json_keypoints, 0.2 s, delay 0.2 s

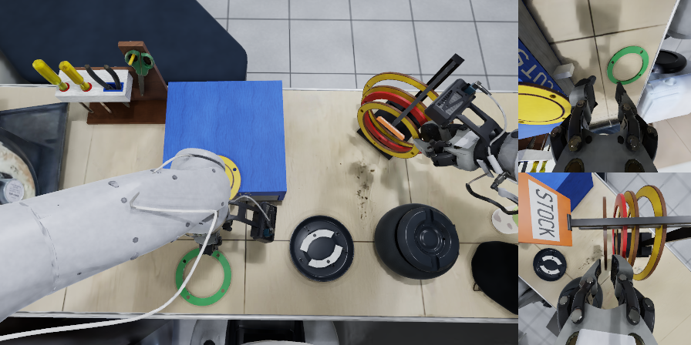R 464 -267 210, 47 44 -77, 70 -72 1, 17. L 286 129 104, -17 0 -99, -98 9 17, 32. Camera 240 37 753, 28 0 -96, 1 -100 0
{"right": {"points": [408.5, -318.9, 302.5, 451.5, -253.2, 209.9, 477.3, -279.9, 210.3]}, "left": {"points": [306.3, 128.0, 222.7, 260.5, 130.9, 108.9, 311.5, 126.2, 100.1]}}

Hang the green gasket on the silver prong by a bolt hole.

{"right": {"points": [408.6, -318.9, 302.6, 451.4, -253.1, 209.9, 477.4, -280.0, 210.4]}, "left": {"points": [256.0, 133.5, 165.2, 235.5, 159.0, 46.9, 285.8, 147.9, 47.0]}}
